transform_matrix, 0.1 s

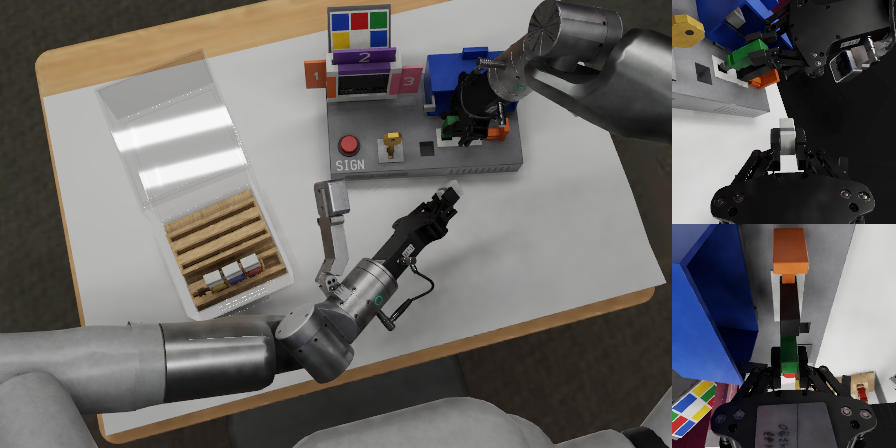R 446 -225 96, 8 34 -94, -98 22 -1, 14. L 342 -176 113, 55 -81 -19, -29 -40 87, 13. Camera 116 32 1058, 24 -7 -97, -27 -96 0
right matrix: -0.204 -0.976 0.081 0.446 -0.915 0.220 0.338 -0.225 -0.348 -0.005 -0.938 0.096; gripper: 0.014
left matrix: 0.781 -0.292 0.552 0.342 0.423 -0.404 -0.811 -0.176 0.460 0.867 -0.192 0.113; gripper: 0.013

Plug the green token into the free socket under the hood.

right matrix: -0.206 -0.976 0.077 0.445 -0.915 0.220 0.337 -0.225 -0.346 -0.002 -0.938 0.087; gripper: 0.000
left matrix: 0.781 -0.292 0.552 0.342 0.423 -0.403 -0.812 -0.177 0.460 0.867 -0.191 0.113; gripper: 0.000
